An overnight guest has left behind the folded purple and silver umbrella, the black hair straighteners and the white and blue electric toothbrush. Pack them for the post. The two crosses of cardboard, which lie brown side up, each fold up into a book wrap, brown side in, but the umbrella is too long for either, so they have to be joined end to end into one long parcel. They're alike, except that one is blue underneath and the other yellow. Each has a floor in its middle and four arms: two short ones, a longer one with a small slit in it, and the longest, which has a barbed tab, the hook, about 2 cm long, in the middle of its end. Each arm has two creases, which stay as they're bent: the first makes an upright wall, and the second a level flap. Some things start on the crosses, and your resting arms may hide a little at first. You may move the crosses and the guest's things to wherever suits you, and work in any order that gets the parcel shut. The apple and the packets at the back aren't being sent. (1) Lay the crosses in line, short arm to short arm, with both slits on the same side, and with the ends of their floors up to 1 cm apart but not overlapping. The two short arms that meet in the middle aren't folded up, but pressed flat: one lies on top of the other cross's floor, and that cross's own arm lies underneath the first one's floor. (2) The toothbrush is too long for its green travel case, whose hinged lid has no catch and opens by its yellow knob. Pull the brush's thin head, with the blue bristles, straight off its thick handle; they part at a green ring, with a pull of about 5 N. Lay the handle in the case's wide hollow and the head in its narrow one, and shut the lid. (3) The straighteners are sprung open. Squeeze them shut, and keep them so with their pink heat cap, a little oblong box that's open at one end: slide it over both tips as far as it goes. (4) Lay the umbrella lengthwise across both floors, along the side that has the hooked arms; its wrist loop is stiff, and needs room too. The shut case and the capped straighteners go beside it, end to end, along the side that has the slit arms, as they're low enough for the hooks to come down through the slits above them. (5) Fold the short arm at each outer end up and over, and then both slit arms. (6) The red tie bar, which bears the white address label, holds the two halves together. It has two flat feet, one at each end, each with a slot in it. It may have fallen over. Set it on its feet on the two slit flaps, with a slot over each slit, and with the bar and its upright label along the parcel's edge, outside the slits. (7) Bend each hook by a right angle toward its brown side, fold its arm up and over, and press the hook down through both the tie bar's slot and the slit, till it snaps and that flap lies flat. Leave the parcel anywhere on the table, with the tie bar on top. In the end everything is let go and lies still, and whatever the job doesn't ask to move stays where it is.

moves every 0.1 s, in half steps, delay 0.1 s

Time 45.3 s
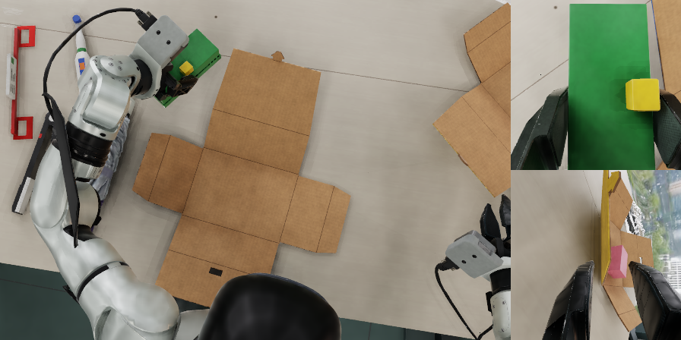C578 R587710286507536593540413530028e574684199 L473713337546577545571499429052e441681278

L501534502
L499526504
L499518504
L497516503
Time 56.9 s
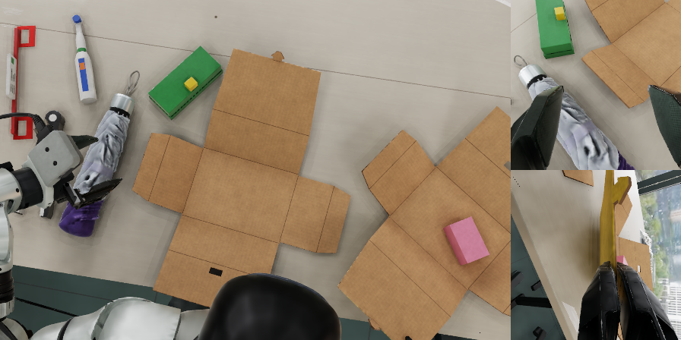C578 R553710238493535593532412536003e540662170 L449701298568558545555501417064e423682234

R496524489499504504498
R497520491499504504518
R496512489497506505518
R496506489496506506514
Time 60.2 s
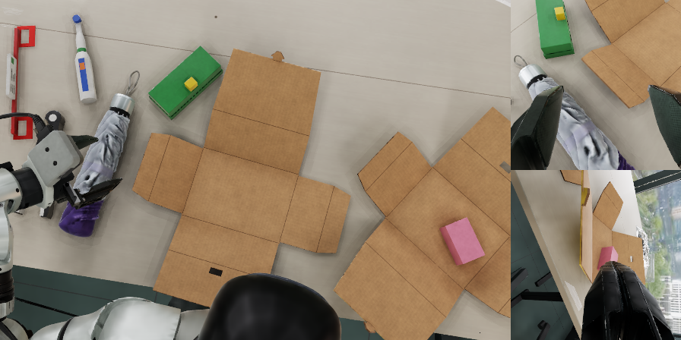C578 R553703227494536593534413535000e536652171 L449701298568558545555501417064e423682234

hold
R501502502e500500500
R505504503497500497500e502502499
R514508504494502496500e502504499
R521512506492504494500e504506499
R530516507491508492500e506508498
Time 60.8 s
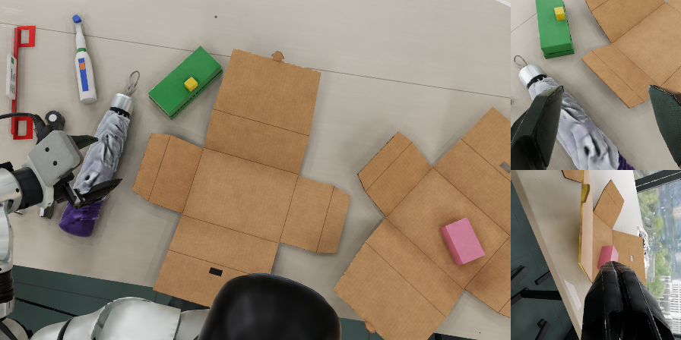C578 R553703228494537593534413536000e537652171 L449701298568558545555501417064e423682234

R539520508487510492500e508510499
R545522508485512492500e510512499
R550522511484512495500e512514498
R554522510480516496500e512514498
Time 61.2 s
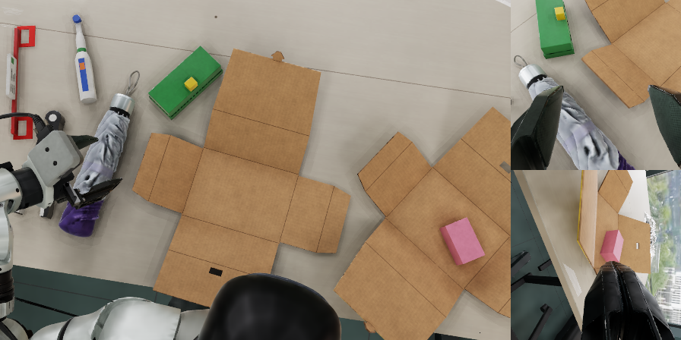C578 R560706230501543590532415541000e538654171 L449701298568558545555501417064e423682234

R557524506478518499500e513514500
R556524505478520503500e513514500
R554524503477520508500e516516499
R551522500477522512500e515516499
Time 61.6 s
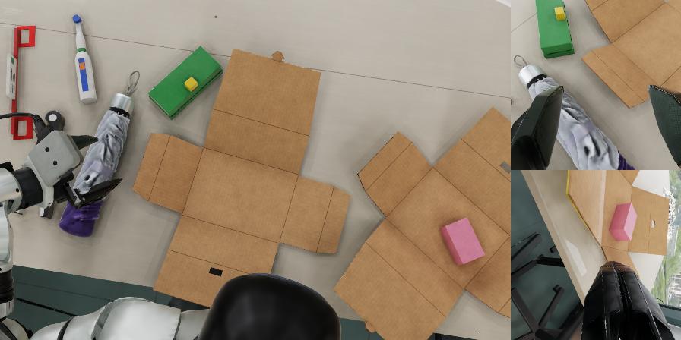C578 R567710231508553585535419547000e540657171 L449701298568558545555501417064e423682234

R546522498476522516500e515516501
R535520499476520523500e515518501
R525518498478518528500e518518503
R514514498479514532500e516518503
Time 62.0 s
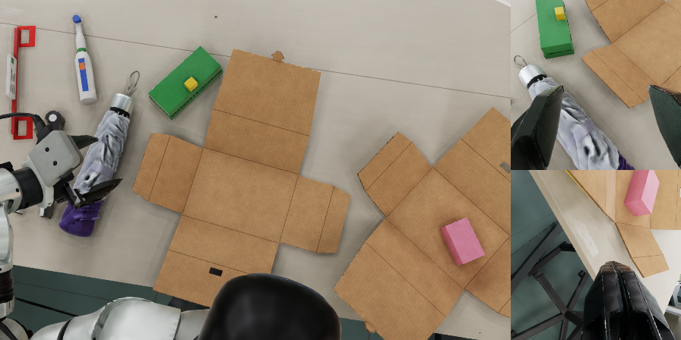C578 R575714231512565575549430553000e543660171 L449701298568558545555501417064e423682234

R501510497478512537500e516516503
R491506499482508540500e516516503
R480502498482506542500e516514503
R473496501485502543500e516514505
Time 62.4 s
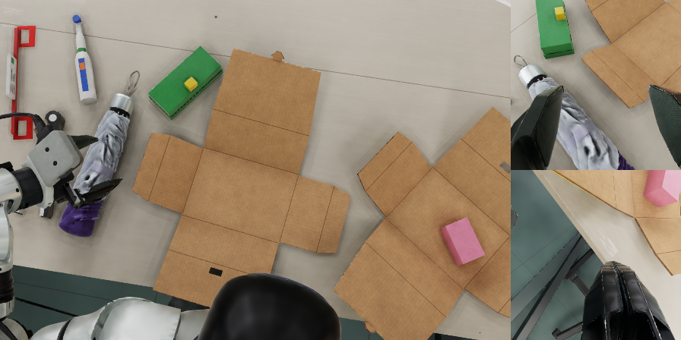C578 R574717231499576565568453557000e546663172 L449701298568558545555501417064e423682234

R466490501487498544500e514514504
R461484502489494544500e515514506
R460480501492492540500e512512504
R462478500494492538500e512508504
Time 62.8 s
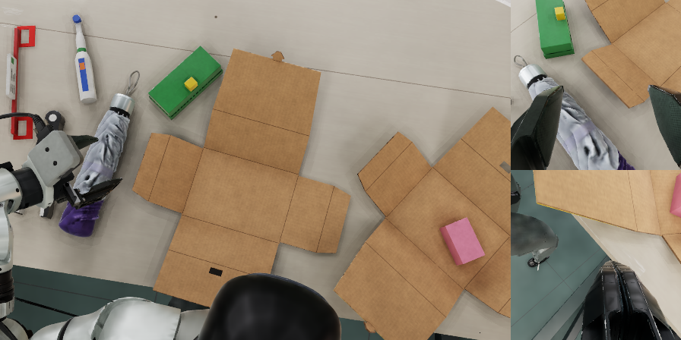C578 R568716232477578559576477561000e549666172 L449701298568558545555501417064e423682234

R462476500495490535500e510508505
R466476501496490531500e510508505
R475478500497492524500e508506504
R481480500499492517500e505504503
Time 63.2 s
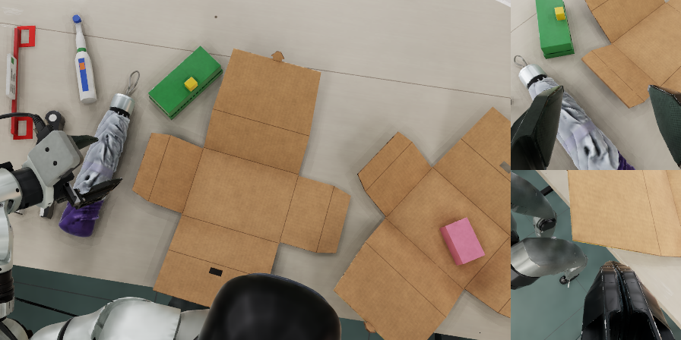C578 R561712232458572555576495565000e551667173 L449701298568558545555501417064e423682234

R489486499499494509500e503502501
R496492501e503502501
R500496500
hold
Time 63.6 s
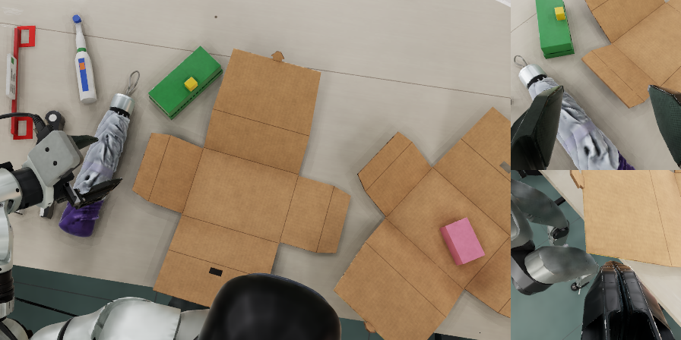C578 R559711231452570553574501567000e551668173 L449701298568558545555501417064e423682234

R503498501
R503498501
hold
hold
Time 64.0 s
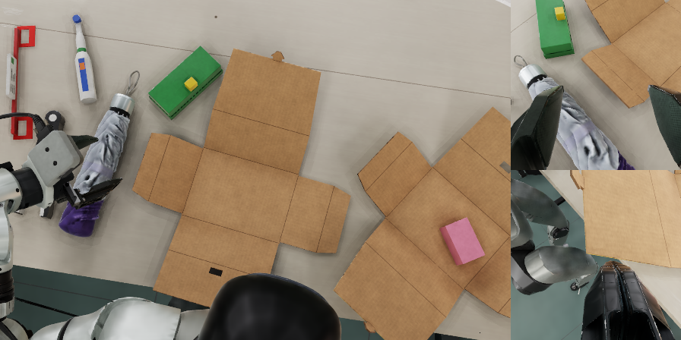C578 R559710231452570553574500567000e551668173 L449701298568558545555501417064e423682234

hold
hold
R501526502
R499552504
R497552503
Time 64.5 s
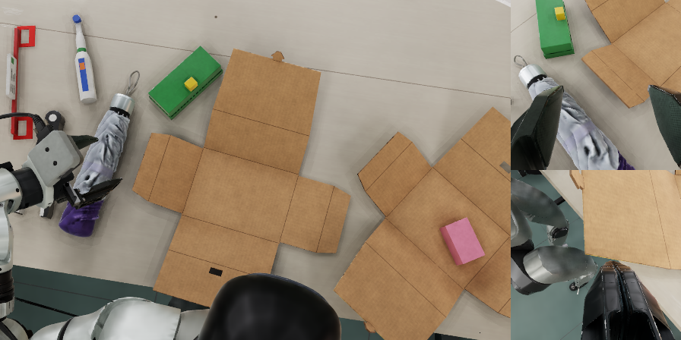C578 R559712232452570553573499568000e552669174 L449701298568558545555501417064e423682234

R492536501
R481516506498494501500
R473508515500484500500
R464504518500470500500
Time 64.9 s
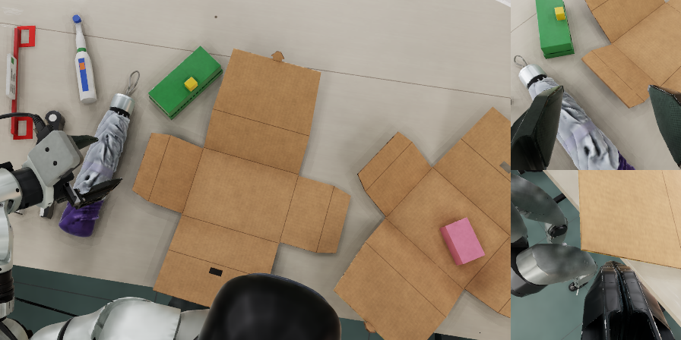C578 R557717233451570552572499569000e553672175 L449701298568558545555501417064e423682234

R460504520500460500500
R457504516499456503500
R454504515499454503500
R455502517498454501500
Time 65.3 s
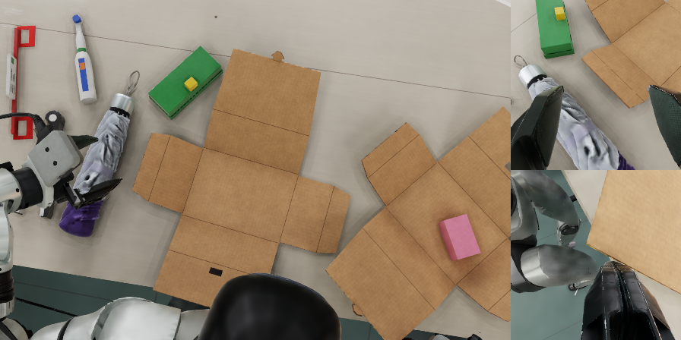C578 R551717238441570540555498583000e560673179 L449701298568558545555501417064e423682234

R456502519498454501500
R454502521496454501500
R455504523497456503500
R454504526497456503500
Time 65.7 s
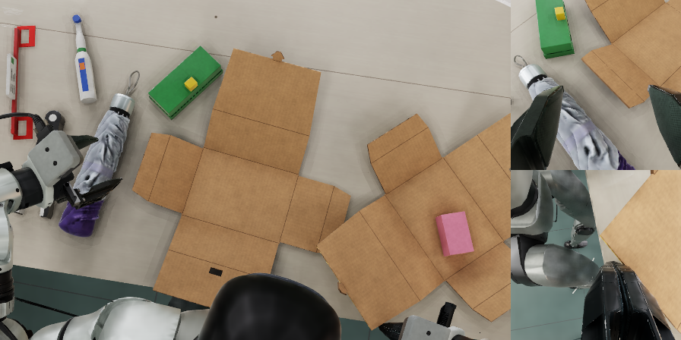C578 R545717242433571522529497596000e569674188 L449701298568558545555501417064e423682234

R454504526495456504500e547498584
R452506535492458503500e543512597
R448510540491458503500
R446512547489464504500
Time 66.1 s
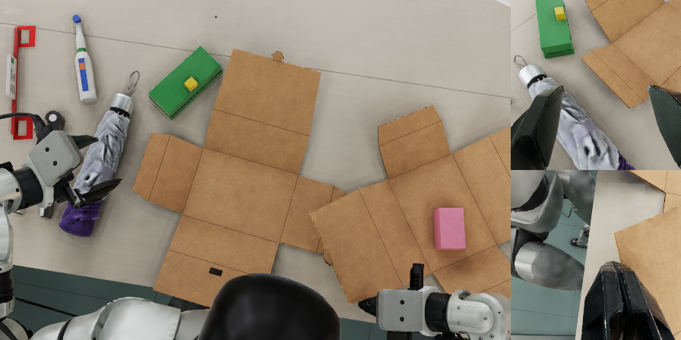C578 R537716251429571505501494600000e577676204 L449701298568558545555501417064e423682234

R452518545485468501500
R470518535486478496500
R477516545490488495500
R479510558494494494500e488504580
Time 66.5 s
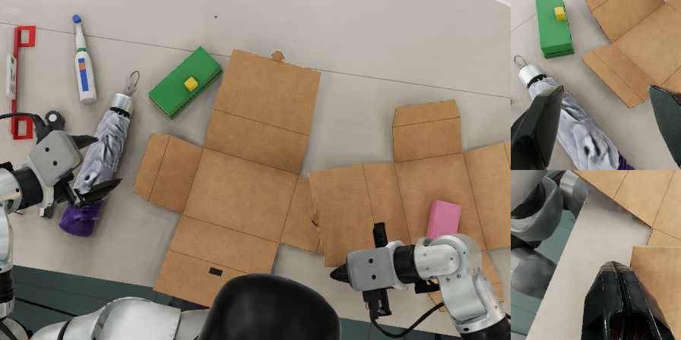C578 R528716260428568489482497598000e577686222 L449701298568558545555501417064e423682234

R482506559e490494573
R487508563497510497500
R483506571498520501500
R487500570500522500500
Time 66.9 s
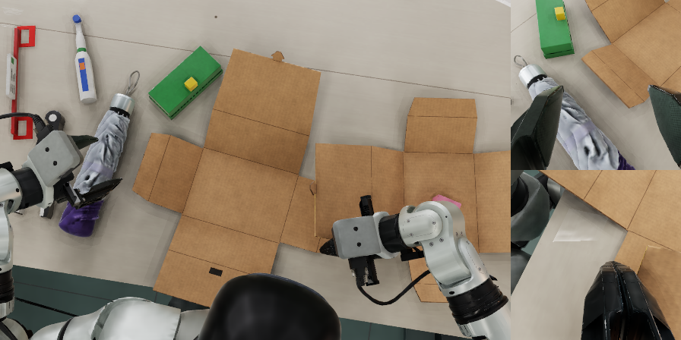C578 R524718270429569487482500598000e575687233 L449701298568558545555501417064e423682234

R496498571501530496500
R500498576503540495500
R500496582503546497500
R504496581503546497500
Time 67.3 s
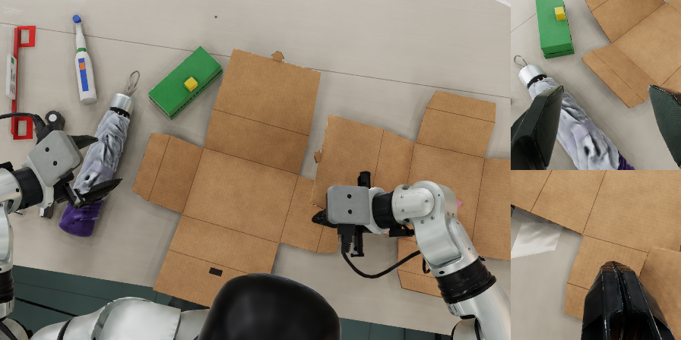C578 R522718281427568500501501600000e572688238 L449701298568558545555501417064e423682234

R510492581505548496500
R511490578505548496500
R515488577505548496500
R517488577504546499500
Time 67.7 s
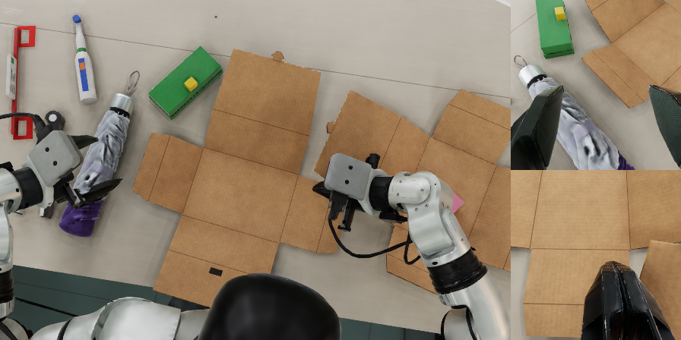C578 R523719293431569519528502596000e570689242 L449701298568558545555501417064e423682234

R521488575504546499500
R521486575506548498500
R526484573505548496500
R528484571505548496500
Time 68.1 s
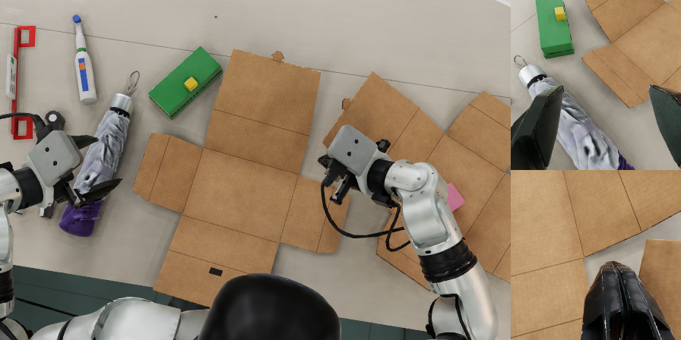C578 R525719304438570537554502584000e566691245 L449701298568558545555501417064e423682234

R533484569505546496500
R533484569505546496500
R542484575505542496500
R548484581505540496500
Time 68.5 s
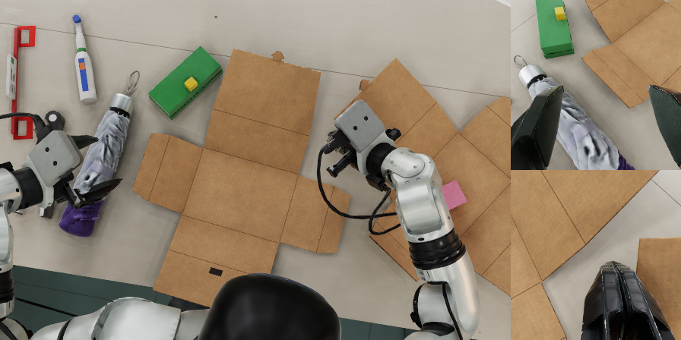C578 R529719314451570552574503567000e562692249 L449701298568558545555501417064e423682234

R545484567506528494500
R547484565509522497500
R550482570512520498500
R543480566513516500500
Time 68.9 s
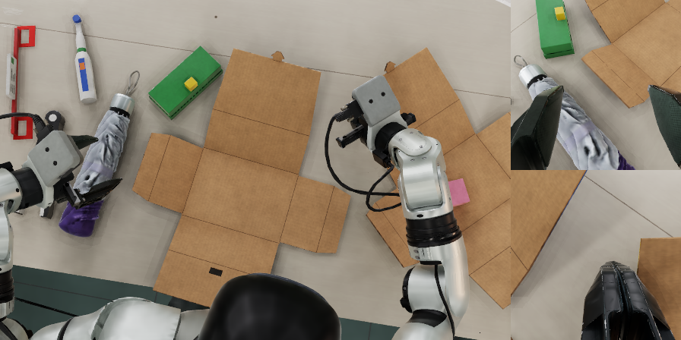C578 R537720324460570560585503553000e559690254 L449701298568558545555501417064e423682234

R546480563517514501500
R547478558520510502500
R541476554522508501500
R520474535516504499500
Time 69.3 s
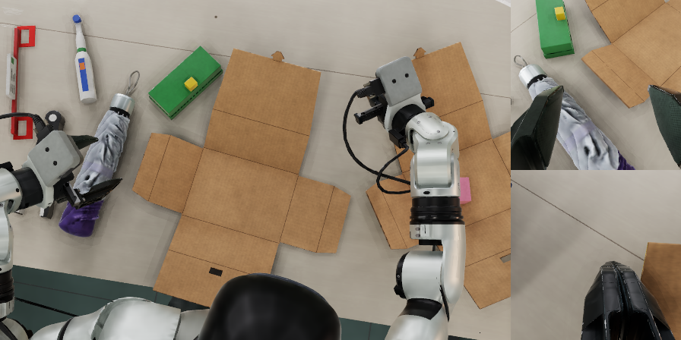C578 R544720333464565567590503544000e556686258 L449701298568558545555501417064e423682234

R499470517511500496500
R486438509508498493500
R481412506506496494500
R485422507507498496500
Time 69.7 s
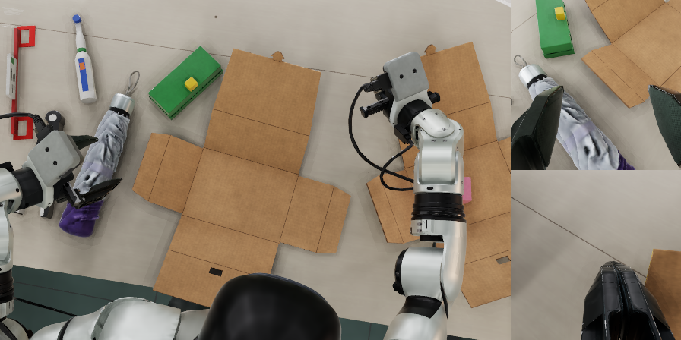C578 R546717335465562570590503543000e556685258 L449701298568558545555501417065e423682234

R488448508507496496500
R492468509507498496500
R497474509507498496500
R495472510507498496500
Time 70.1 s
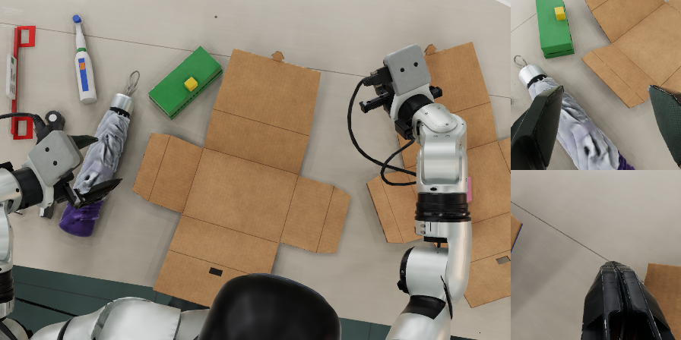C578 R545712335465562570590503543000e557684259 L449701298568558545555501417065e423682234

R495472510507498496500
R496480508505498496500
R497488505
R501494502
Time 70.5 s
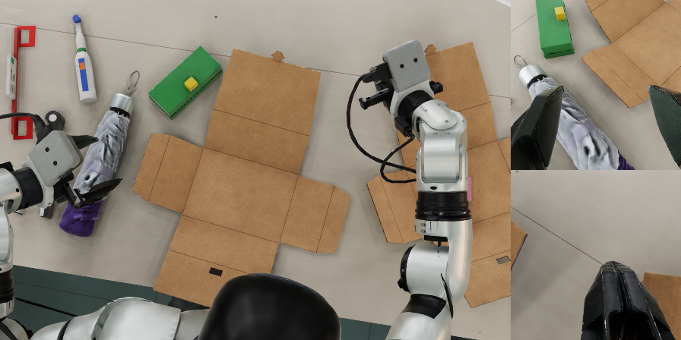C578 R544709336465561571590501543000e557683259 L449701298568558545555501417065e423682234

hold
hold
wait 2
R512498473 L518502496507506502500
R527496447 L536506494513514502500
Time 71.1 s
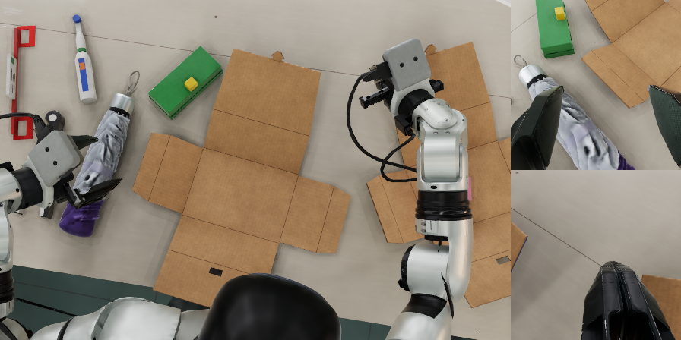C578 R545709336466561571590499543000e558683258 L449701298568558545555501416065e423683234

R531490427 L552510491518520504500
R515486449 L540508495514514504500
R515484449 L540508493514516504495
R523488442503498503500 L544508494516516503495
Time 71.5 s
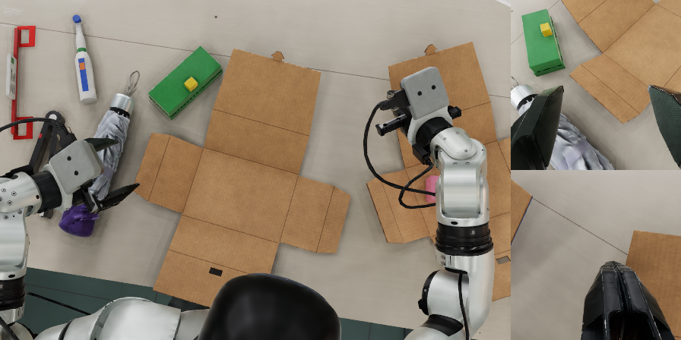C578 R550708325466562571590499544000e565687250 L456703297571555544547509412064e424685233

R534490425 L553510493520520504500
R518488448 L540508493514516504500
R518486448 L542508493514516504500
R525488441 L546510493516518503500
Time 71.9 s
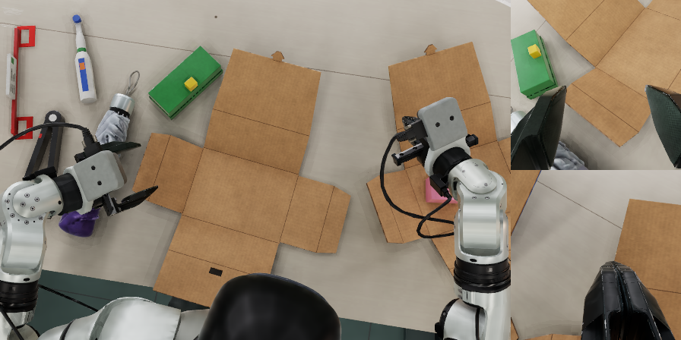C578 R555707315466561571590499544000e570689241 L463704296573553542539519410060e425688233

R537490427 L556510492520522504500
R523488448 L540508493514516504500
R525486449503498503500 L541508491513516502494
R529488440 L546510491516516503494
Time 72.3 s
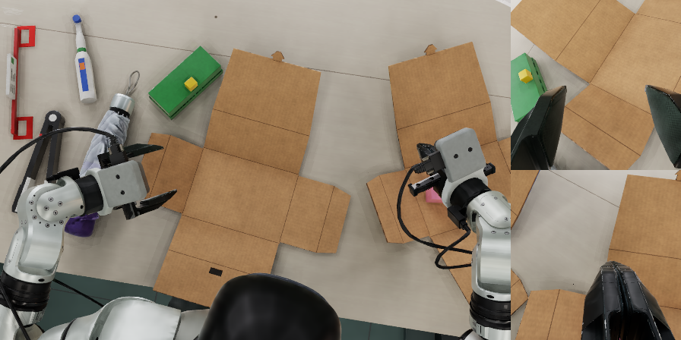C578 R559706305465561571590499544000e574690231 L470705295576551540529528409059e425690234

R539488426 L556510490520522502500
R524486450 L541508491513516502500
R528482451 L543508490513516502500
R531486441 L547510491516518503500
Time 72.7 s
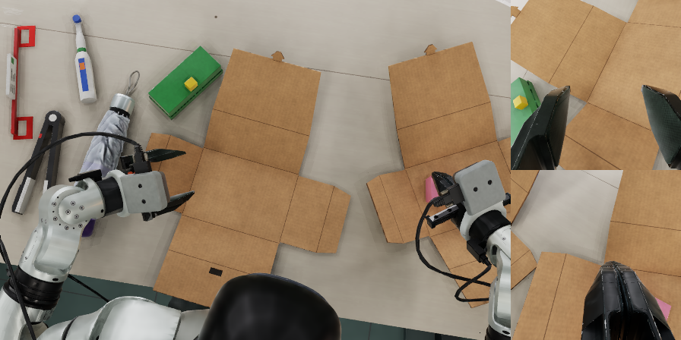C578 R564706294464561571589500545000e576689220 L477706294579549537520537409055e426691235

R543488425 L558510489520522504500
R530484450 L543508490513516502500
R532480451506500500500 L542508488513516502494
R536484442 L547508489516518503494
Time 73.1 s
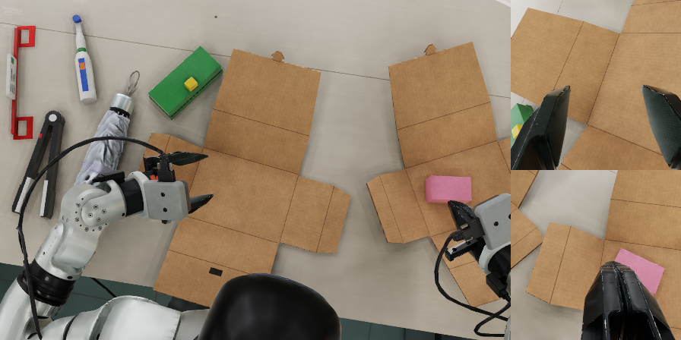C578 R569705284464561571589500546000e576687210 L484708293581547535511546412053e427693238

R544488424 L557510487520524504500
R536486448 L544508487514518504500
R538486449 L544510487513518502500
R541488438 L548510486516518503500
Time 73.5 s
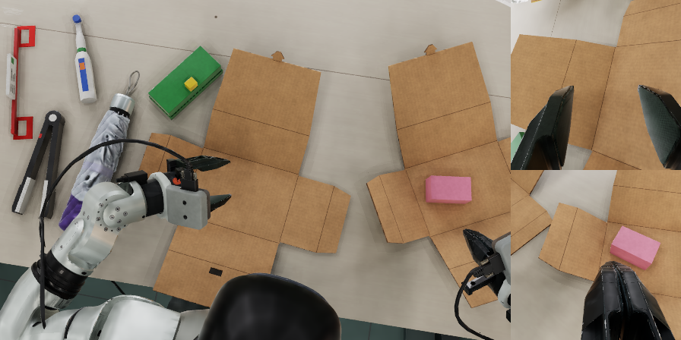C578 R573703274462559571588501547000e573686201 L492709293583546531501555416049e428695242

R550492422502504499500 L557510487518522504500e506504536
R539490445 L540510487512516504500e502498527
R526494470 L552512485516522503493
R515498487 L568512484522526503493
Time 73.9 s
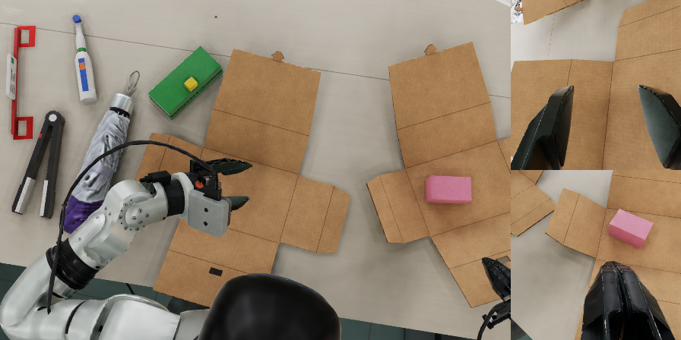C578 R578701264462558572588500547000e571685195 L499711292585545527492562422048e429695248

R511504490 L585514482529532505494
R511506490496504499500 L585522478528532508500
R511506490496504499500 L585526476528532508495
R510506491496504499500 L585524476530534509500
